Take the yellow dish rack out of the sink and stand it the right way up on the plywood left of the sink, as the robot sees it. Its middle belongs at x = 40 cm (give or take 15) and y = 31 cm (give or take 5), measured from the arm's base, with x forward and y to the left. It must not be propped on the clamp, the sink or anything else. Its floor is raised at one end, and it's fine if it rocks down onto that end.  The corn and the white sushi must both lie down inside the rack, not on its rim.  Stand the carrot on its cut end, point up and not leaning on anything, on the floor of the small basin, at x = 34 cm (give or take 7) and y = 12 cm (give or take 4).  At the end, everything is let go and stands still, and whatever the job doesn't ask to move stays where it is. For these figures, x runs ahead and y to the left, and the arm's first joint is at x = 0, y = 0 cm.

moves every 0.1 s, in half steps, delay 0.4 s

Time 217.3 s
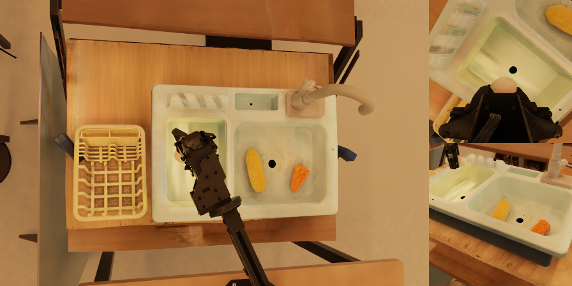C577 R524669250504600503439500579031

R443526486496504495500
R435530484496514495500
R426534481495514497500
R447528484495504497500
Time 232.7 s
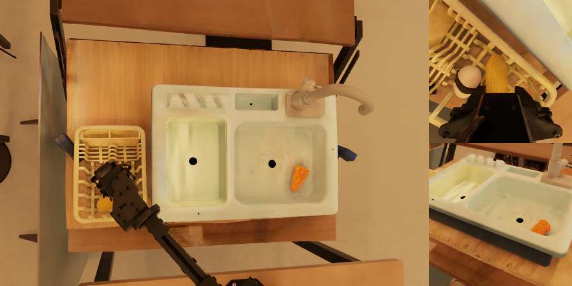C577 R493687229500597476433518572039

hold
hold
hold
R503480506510494506500
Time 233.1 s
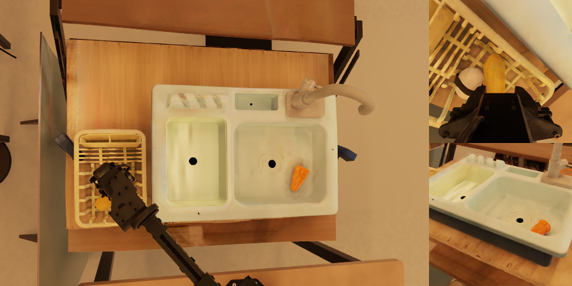C577 R493688229501597475434519572039

R504458514519488511500
R535442523527486509500
R563424531535486511500
R576438525533490507506
R582454522529494502506
R581462519524492498500
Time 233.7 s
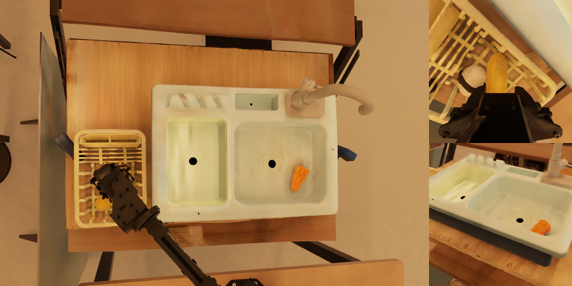C577 R493686230498598480430513571039

R561474514516494496500
R567484515516498496500
R575484513521494496500
R582480510522494494500
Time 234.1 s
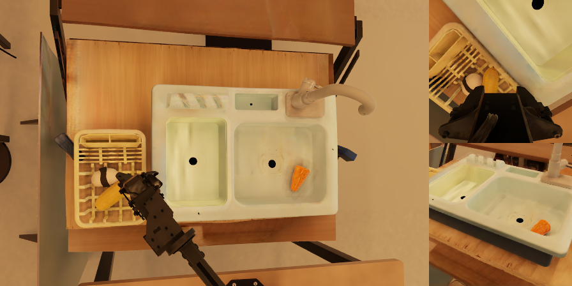C577 R504677232494600500424495564044

R561482510515496495500
R561484510515496495500
R573488509518494492500
R587486508519496490500
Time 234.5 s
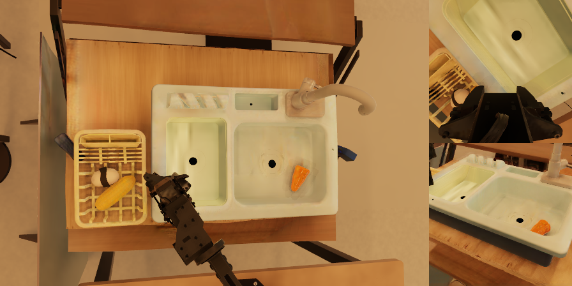C577 R517675234497599510421491561045

R562486508516498493500
R563486506514498492500
R574488508518494489500
R587488508519496488500
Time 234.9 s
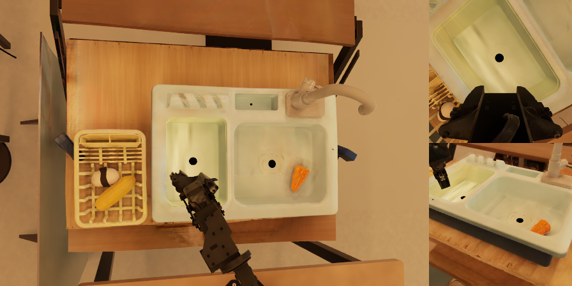C577 R529674235500598520418488556045

R564488504513500489500
R563488503513500489500
R572488507515496486500
R587488506514498483500
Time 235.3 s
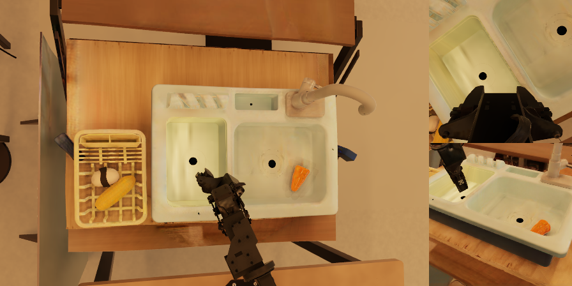C577 R540673237504595530415487552045

R565490503511500488500
R564492502510502487500
R574494503511498481500
R586494503512500479500
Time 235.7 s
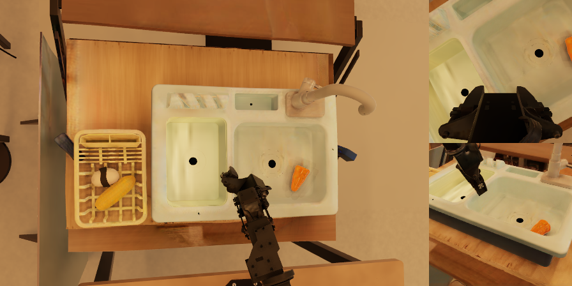C577 R552672238510592538413490549045

R563494499506500485500
R563502499501500487500
R566510501500498484500
R568516497498500483500
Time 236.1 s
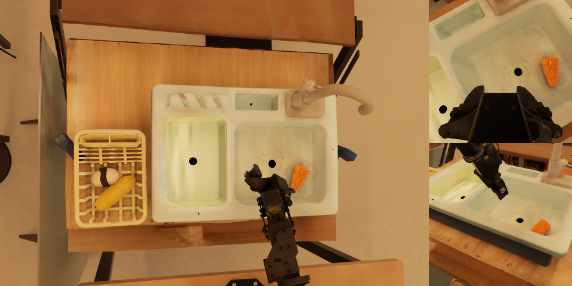C577 R565672239518588545412494547045

R559514497497500485500
R540510498497500489500
R532514496495500493500
R528516495493498492500
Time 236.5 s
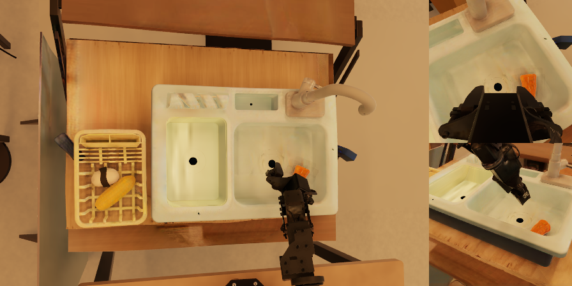C577 R576672240525584548411500546045

R525518496492498493500
R523516497494498494500
R521514496494498494500
R519512495494498494500
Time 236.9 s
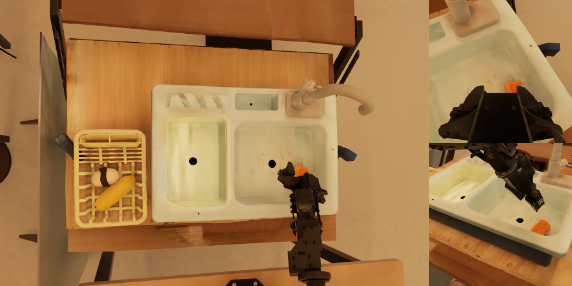C577 R582674240530583547412506546045

R518510497494498494500
R521510496494498494500
R515508497496498495500
R510502499
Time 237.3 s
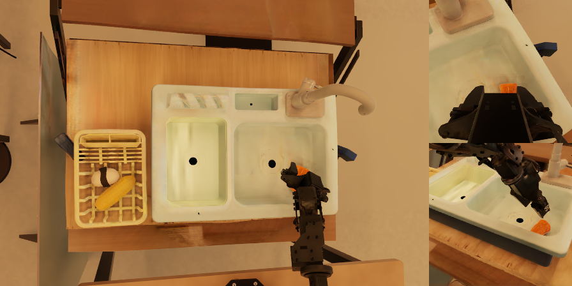C577 R585677240531584545411509546045

R508502498
R508500498
R508500498
R508498498
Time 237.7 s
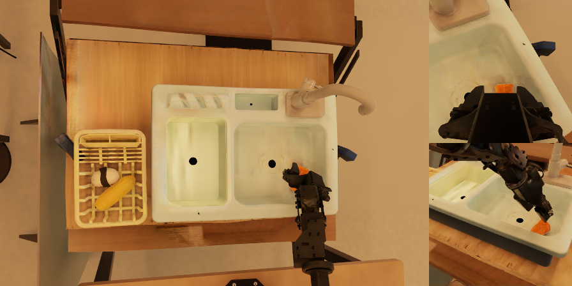C577 R587679240532585543411511545045

R506500497
R503500499
hold
hold
R503514499
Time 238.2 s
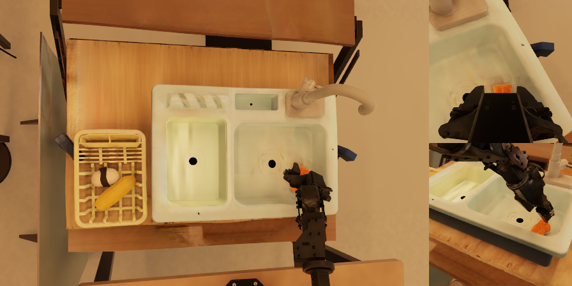C577 R588679239533584543411512545045

R505528499
R505542496
R506544494
R503538495
R503532495
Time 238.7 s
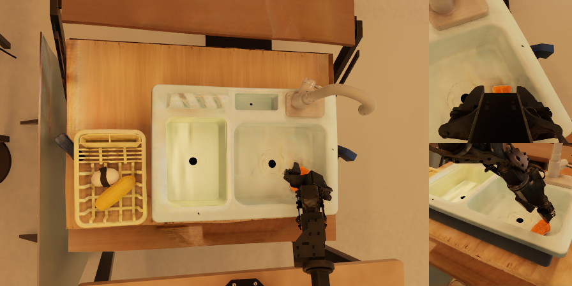C577 R588680240533584543411513543045

R503516499
R501508498
R500502500502504501493
R500502500502504501493
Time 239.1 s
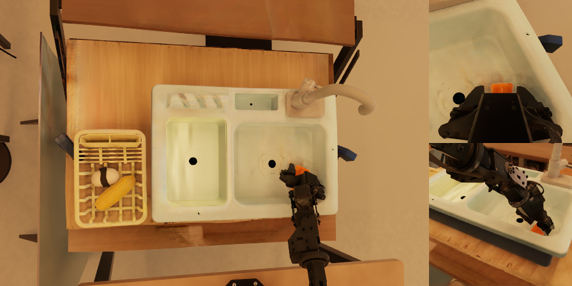C577 R589687239533584543411513543045

R497500501501502503486
R498500499501502503486
R500500500502502501486
R500500500502500501486
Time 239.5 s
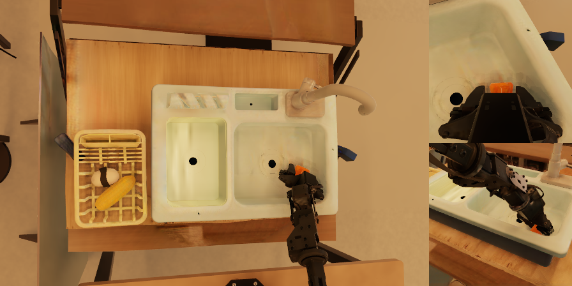C577 R590689239534584543411513544040

R500502500499500502493
R500500500500500500493
R495474504503500499493
R489450507504496498490
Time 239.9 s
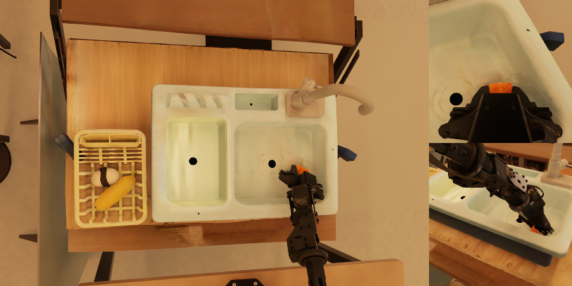C577 R590689239534584543411513544030

R489438507
R490432510
R491446508
R493462505
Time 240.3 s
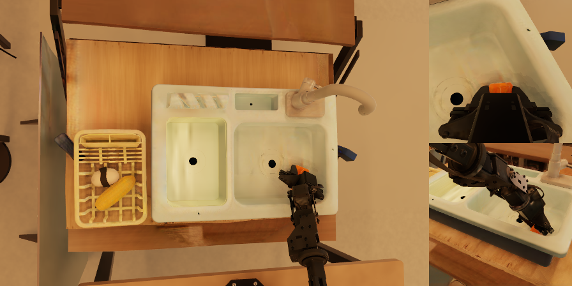C577 R589689238533585542411513544030

R496478502
R498484503
R497490501
R497490501
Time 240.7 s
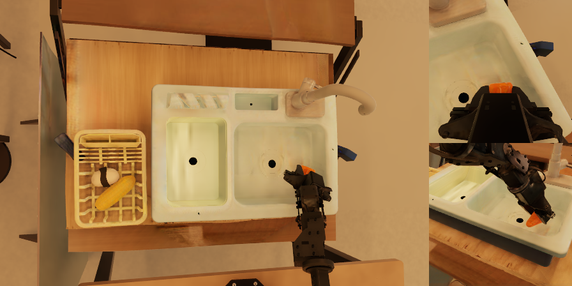C577 R588680239534584542411514544030

R497490501
R497492501
R499492502
R497496501
hold
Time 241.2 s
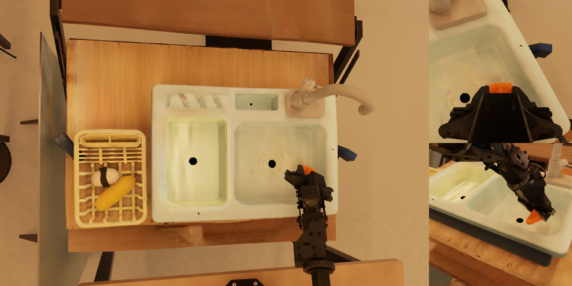C577 R588679239534584542411514544030

hold
hold
hold
R489484499501506507490
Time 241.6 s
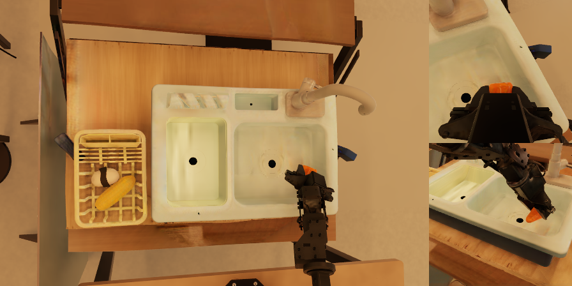C577 R588678239534584543411514544030

R476468498501512514490
R453464501496510519490
R434472499490506522490
R436480498491502520490
R432492498485502522490
R429502496477502524490
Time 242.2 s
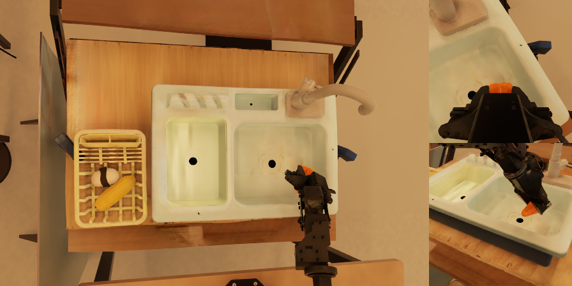C577 R585674239530587540413508549030

R447506500482500515490
R448506498479500516490
R435506493470500524490
R427506495467498525490
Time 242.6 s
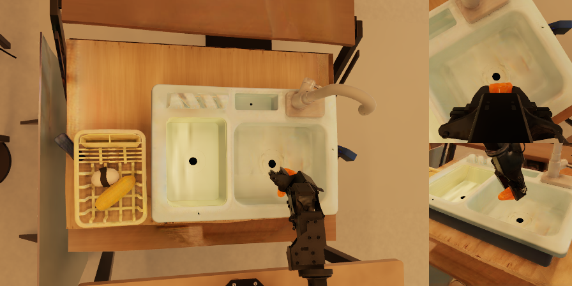C577 R572669238517594531414499551030

R429508496466496524490
R434514495463496520490
R438516495464496519490
R441520494462496518490
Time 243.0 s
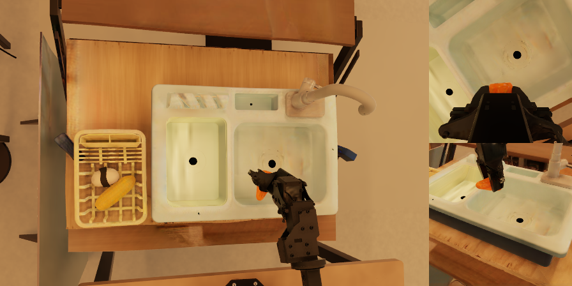C577 R560668237502599516414494551030

R443522495461494517490
R447528495462494515490
R450532495461494512490
R457534494459494511490
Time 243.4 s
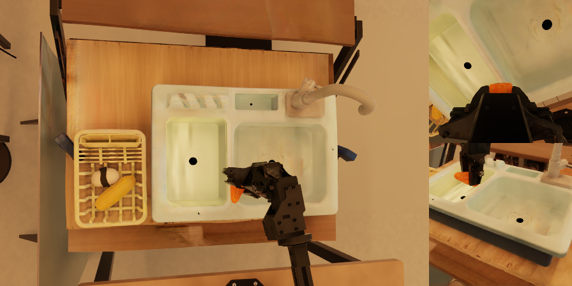C577 R547668235486599491414492550030

R460538493459494511490
R466544495457496510490
R472546496458498508490
R485536498473498503490
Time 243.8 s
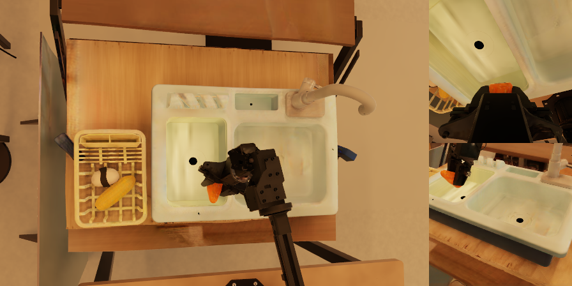C577 R536671234475591466412494547030

R492532498478500502490
R492530498478500502490
R492532498478500502490
R495526497485500498490
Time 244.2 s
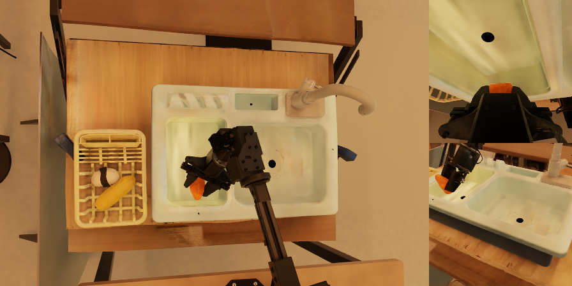C577 R530677234470577444410498544030

R497522498490500497490
R498522499492500498490
R499524497490500497490
R499524497490500497490
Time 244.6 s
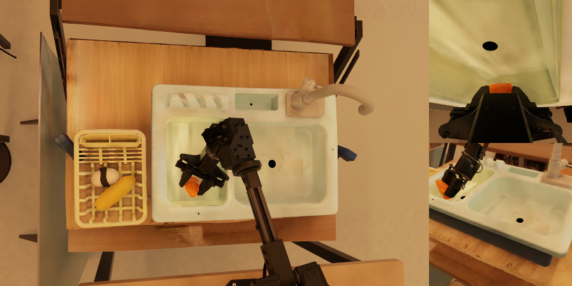C577 R528681234469569435410501544030

R499524497492500498490
R499520497493502496490
R499514497495502497490
R498510499
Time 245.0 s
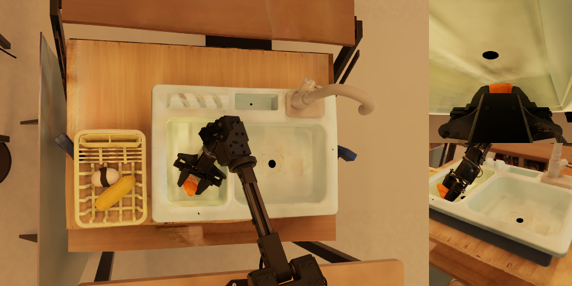C577 R528684234470567432410503543030

R498508499
R498508499
R500508500
R500506500
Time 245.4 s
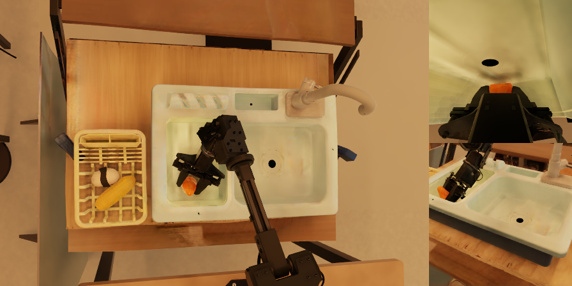C577 R528686233470566431410504543030

R500504500
hold
hold
R500500500500500500520
R500500500500500500520
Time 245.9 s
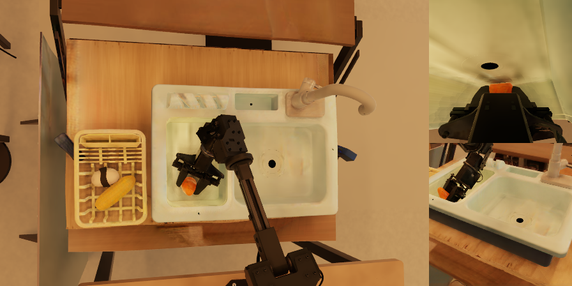C577 R528687233470565430410505543030

R504480505508498498513
R506458513517500494500
R510432522527500490500
R514414529533498487500
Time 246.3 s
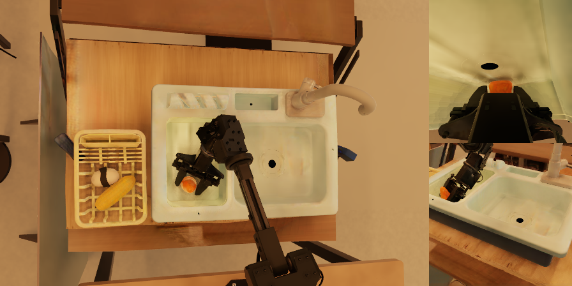C577 R528687233470565430410506543042

R515418527530498487500
R512432523525498489500
R510452515518498492500
R507466508513498494500
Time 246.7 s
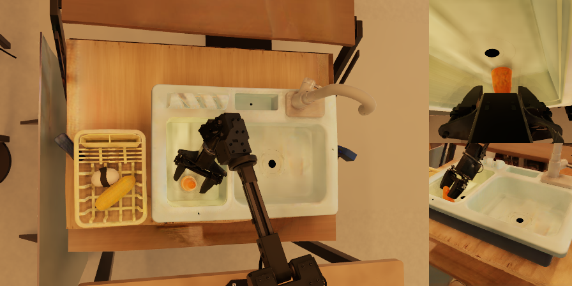C577 R528680236472572437411505545049

R505480503507500495500
R504490500
R505494499
R505494499
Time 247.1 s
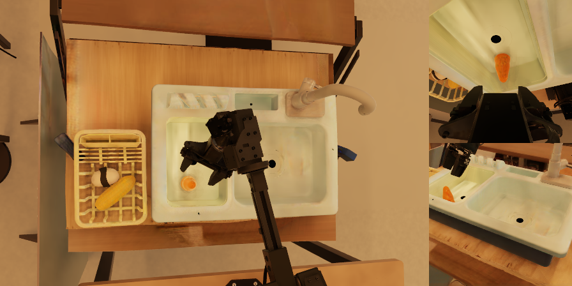C577 R530669241477582448411503545049

R504494500
R504494500
R504496500
R503496499
hold
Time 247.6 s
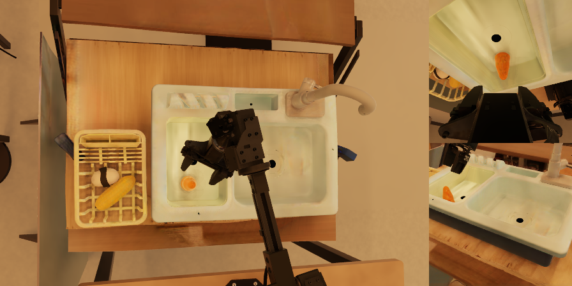C577 R530667241478583449411503545049

hold
hold
hold
hold
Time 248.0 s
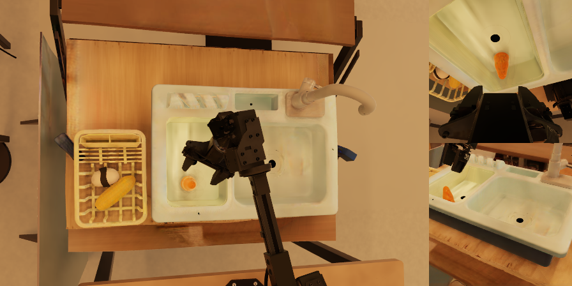C577 R530666241478584450411504545049

hold
hold
hold
hold
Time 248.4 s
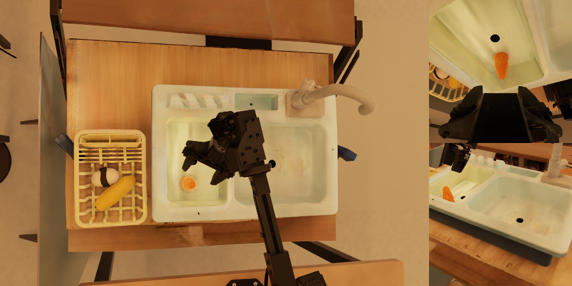C577 R530666241478584450411504545049

hold
hold
hold
hold
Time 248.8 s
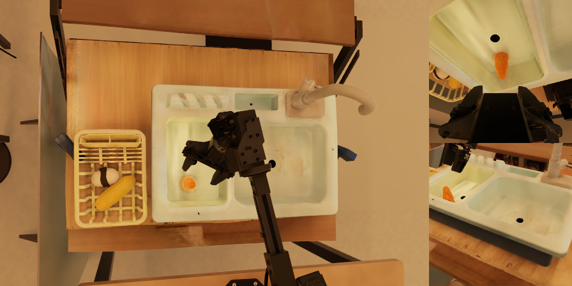C577 R530666241478584450411504545049

hold
hold
hold
hold
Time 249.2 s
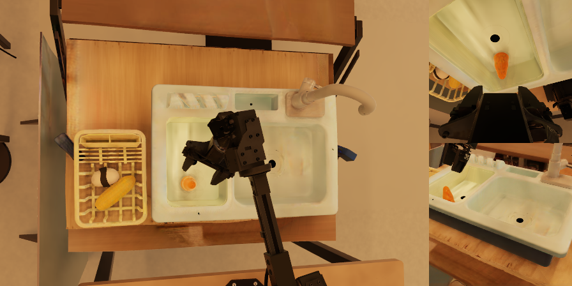C577 R530666241478584450411504545049

done
